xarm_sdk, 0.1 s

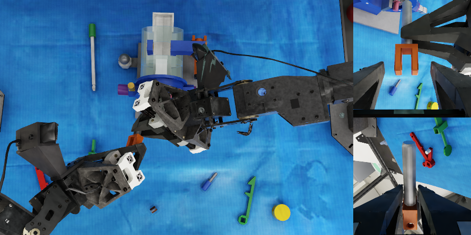R -61 46 214, -7 74 -67, -37 -64 -68, 11. L -101 63 229, 61 -51 -61, 8 -72 69, 41. Camera -168 -2 809, 21 -2 -98, 1 -100 2
right.set_servo_cartesian([-60.6, 45.9, 213.6, -134.6, 18.4, -12.0])
right.set_gripper_position(164)
left.set_servo_cartesian([-100.9, 62.5, 229.3, 131.6, -23.5, 30.3])
left.set_gripper_position(622)

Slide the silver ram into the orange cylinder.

right.set_servo_cartesian([-60.6, 45.9, 213.3, -134.5, 18.5, -12.0])
right.set_gripper_position(0)
left.set_servo_cartesian([-98.0, 60.7, 223.7, 131.8, -24.5, 30.8])
left.set_gripper_position(553)
